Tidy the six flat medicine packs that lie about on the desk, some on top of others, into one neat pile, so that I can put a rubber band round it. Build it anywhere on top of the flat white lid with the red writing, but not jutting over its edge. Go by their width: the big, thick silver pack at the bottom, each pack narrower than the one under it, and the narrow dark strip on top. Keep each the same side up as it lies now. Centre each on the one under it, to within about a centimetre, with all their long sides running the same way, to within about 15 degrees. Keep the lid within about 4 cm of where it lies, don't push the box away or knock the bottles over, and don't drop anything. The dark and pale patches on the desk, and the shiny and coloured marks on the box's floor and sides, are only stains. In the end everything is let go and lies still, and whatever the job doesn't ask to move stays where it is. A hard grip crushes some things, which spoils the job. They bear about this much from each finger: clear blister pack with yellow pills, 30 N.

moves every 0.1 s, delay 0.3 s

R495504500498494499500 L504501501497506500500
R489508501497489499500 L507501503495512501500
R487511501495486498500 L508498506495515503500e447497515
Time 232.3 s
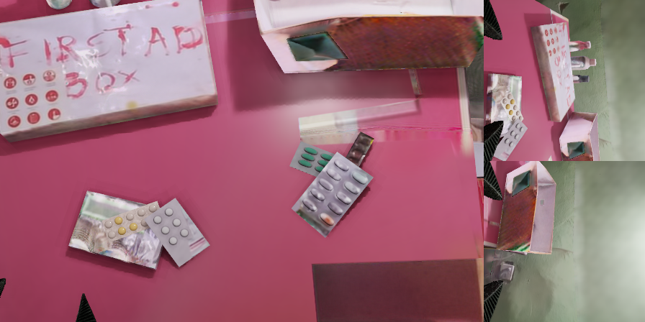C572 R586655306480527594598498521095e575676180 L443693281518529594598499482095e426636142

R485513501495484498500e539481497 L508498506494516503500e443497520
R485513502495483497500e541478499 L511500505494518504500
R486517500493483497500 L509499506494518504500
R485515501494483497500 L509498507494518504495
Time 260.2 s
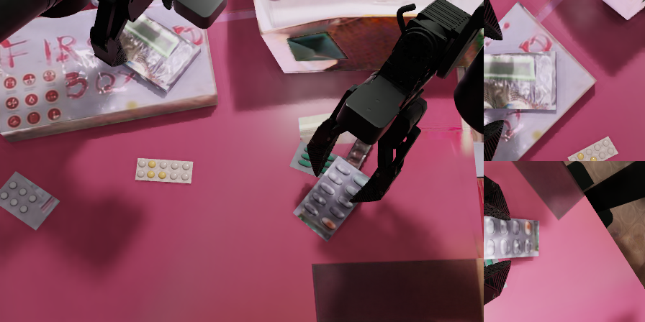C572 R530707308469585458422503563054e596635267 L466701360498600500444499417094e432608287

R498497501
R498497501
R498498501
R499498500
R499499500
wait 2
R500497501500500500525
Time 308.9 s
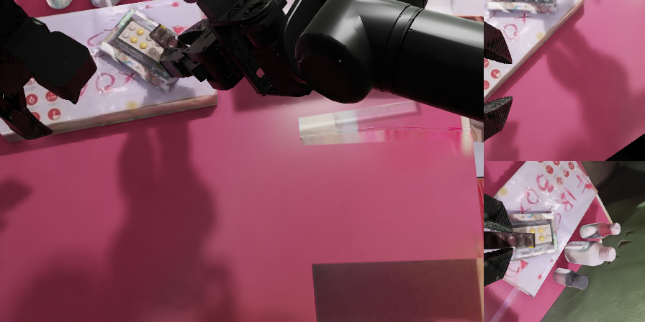C572 R475691354449575542565502576021e572608283 L442688326513599491445499416044e387600264

R491503505500496499490 L494500494
R492503505500497499490 L495500494
R494503504500498499504 L496500495
R494504503500498500500e493508501 L496500495
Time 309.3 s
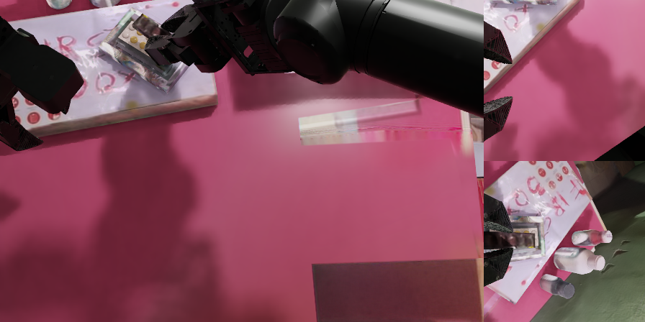C572 R470691357446575538560502580021e565608284 L440687323513599491445499416044e384600260

R495504503500498500490e493509501 L496500495
R493504501499498500490 L496500495
R493503501499498500504 L496501496501500500500
R495502500 L497501498
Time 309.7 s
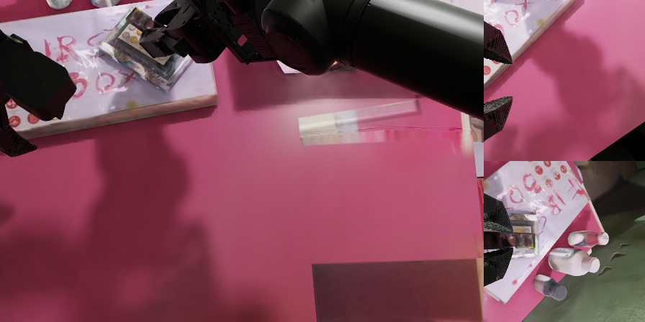C572 R468691360445575537557501582021e562609285 L438687321513599491445499416044e383600259

R499502499499499500490
R499502498
R500503499500500499504
R500503498
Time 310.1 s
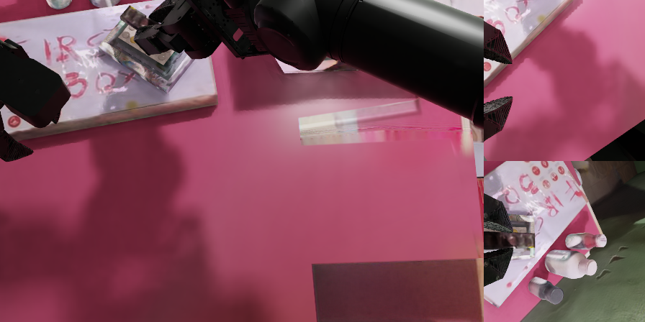C572 R466691361444575536556502583021e559610285 L437687320513599491445500416044e381600257

R500503498500500499490
R499502498
R499501499500500500504
hold
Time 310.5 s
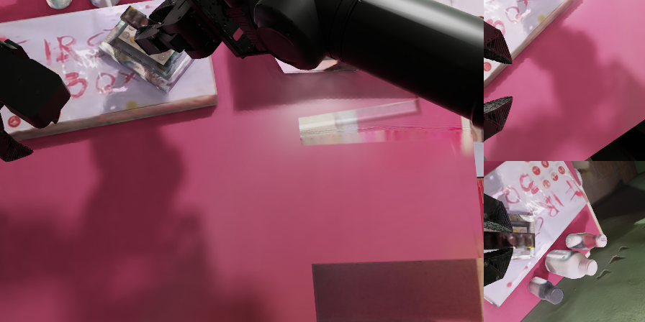C572 R467691361445575536556502583021e559610285 L437687320513599492445500416044e381600257

R500501500500500500490
hold
R500508498500499500504
R499515497
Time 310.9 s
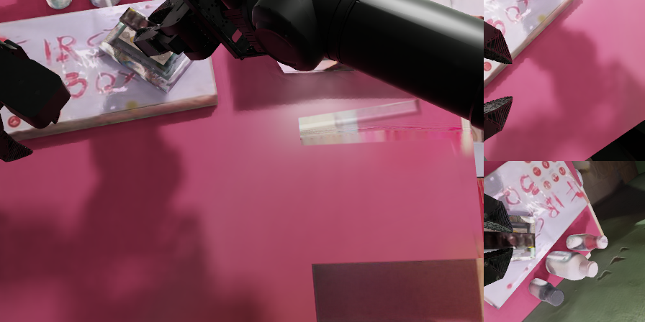C572 R466692360445575536556502583021e559610285 L437687320513599492445500416044e381600257

R500517496499499500490
R500513498
R500508501500500500504
R500506500
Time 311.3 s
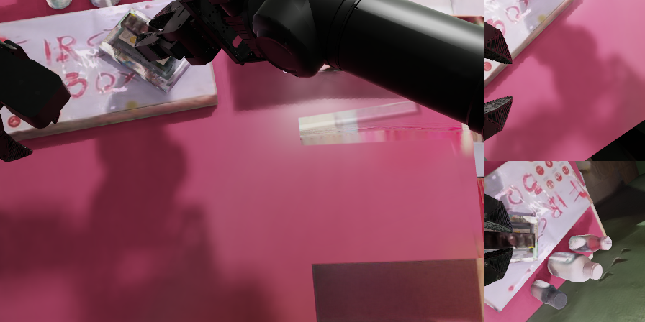C572 R466695359444575535555502584021e559611285 L437687320513599492445500416044e381600257

R500503500500500500514
R500501501500500500513e502506500
R500500501500500500511e502505500
R499499500500501501505
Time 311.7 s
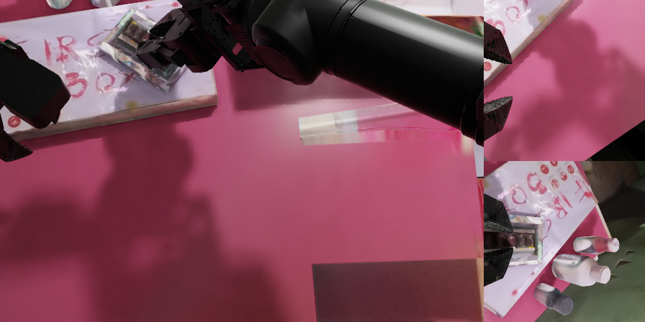C572 R466698359444575534555502584022e558614285 L437687320513599492445500416044e381600257

R502499501
hold
hold
hold
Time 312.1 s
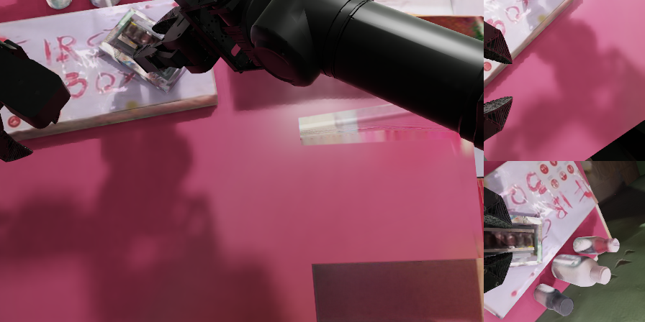C572 R466698359444575535555502584033e559615285 L437687320513599492445500416044e381600257

R499494500
R499490500
R501476498
R503464497
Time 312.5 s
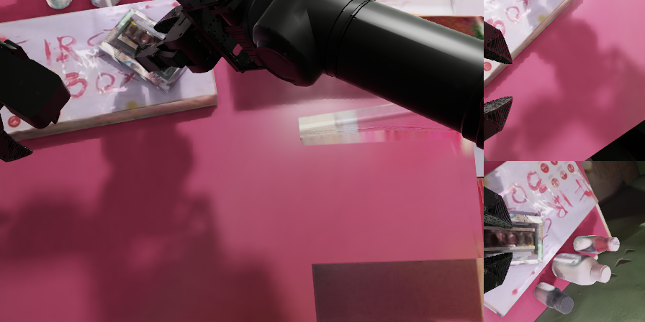C572 R466698359444575535555502584033e559614285 L437687320513599492445500416044e381600257

R507462492501500501515
R510466486501500501515
R513472481500500500523
R513471481500500500516
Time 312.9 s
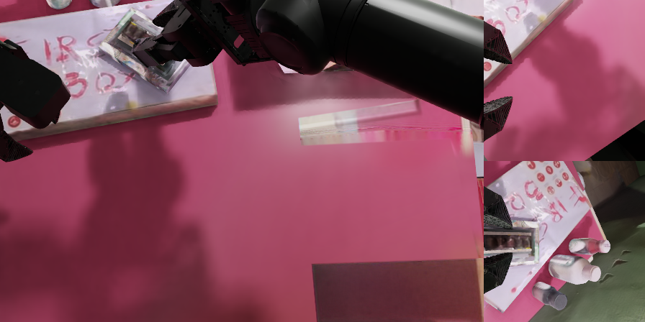C572 R467689357444575535555502584035e562610284 L437687320513599492445500416044e381600257

R511472483501500500520
R511474485501500500514
R506484491501499501509
R502492498e506502498
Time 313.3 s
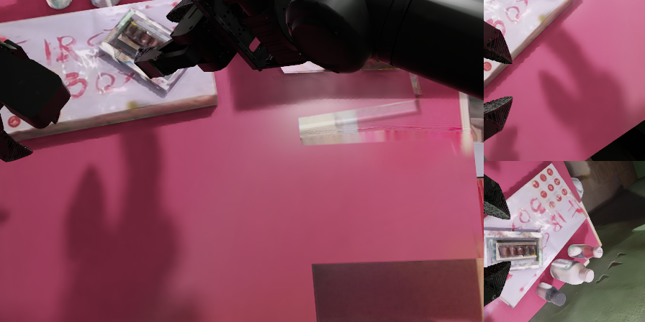C572 R472679350444576534555502583058e572603283 L437687320513599492445500416044e381600257

hold
hold
hold
hold
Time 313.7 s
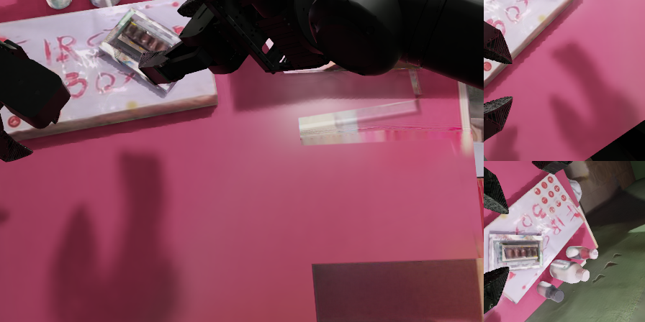C572 R474673347444575535554502584068e576601281 L437687320513599492445500416044e381600257

hold
hold
hold
hold
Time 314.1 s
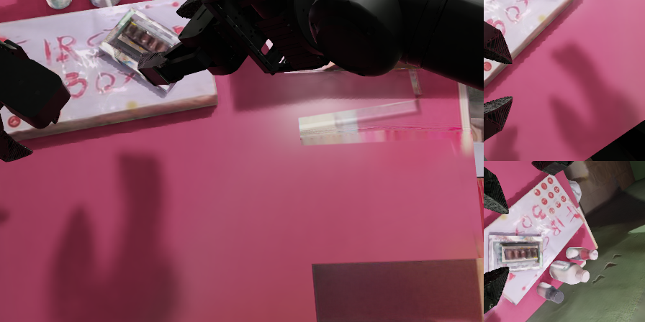C572 R474673346444575535554502584068e577602281 L437687320513599492445500416044e381600257

hold
hold
hold
hold
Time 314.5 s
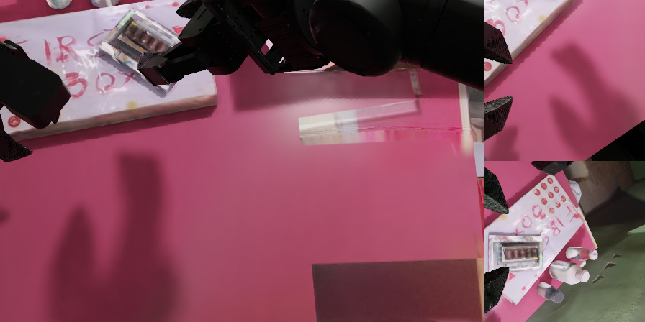C572 R474673346444575535554502584068e577602281 L437687320513599492445500416044e381600257

hold
hold
hold
hold
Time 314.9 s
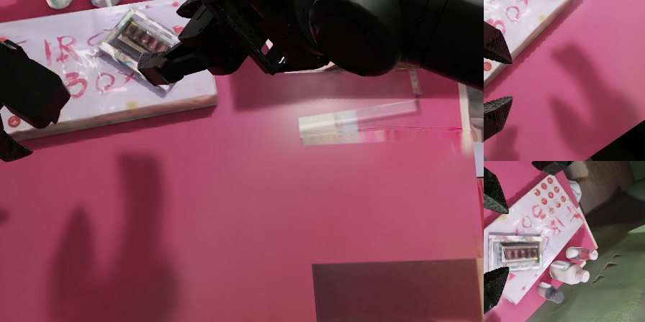C572 R474673346444575535554502584068e577602281 L437687320513599492445500416044e381600257

done
